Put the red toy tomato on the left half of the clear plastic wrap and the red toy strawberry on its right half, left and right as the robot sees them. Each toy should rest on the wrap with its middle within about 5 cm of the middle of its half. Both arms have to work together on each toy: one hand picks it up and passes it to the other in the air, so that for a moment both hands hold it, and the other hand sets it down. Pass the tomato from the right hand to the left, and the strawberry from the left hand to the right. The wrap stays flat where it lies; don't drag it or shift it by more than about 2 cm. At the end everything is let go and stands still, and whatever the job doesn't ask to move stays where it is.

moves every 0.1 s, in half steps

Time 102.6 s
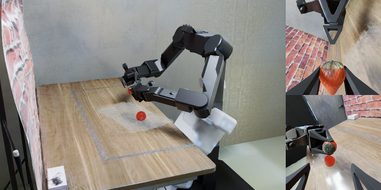C520 R482655713501515401408540505074e523651824 L481658697439514578540590515038e573644613

R502500490 Le502508505
R502500490 Le504508506
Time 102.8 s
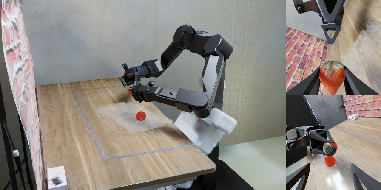C520 R482655712502514401408540504074e523651824 L481658696440516578540591513038e573644613

R503498491
R502500494
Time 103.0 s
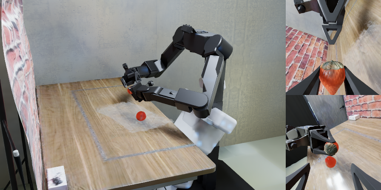C520 R482654712502514401408540503074e522652823 L481658696439515578540591513038e573644613

hold
hold
